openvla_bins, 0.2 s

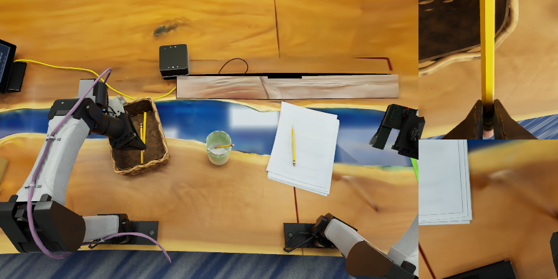R 452 14 587, 22 -13 97, 94 29 -17, 87. L -210 18 737, 41 20 89, 84 -47 -29, 6. Camera 851, -4 -37 -93

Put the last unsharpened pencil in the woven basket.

128 128 128 128 128 128 255 124 130 142 132 123 133 0
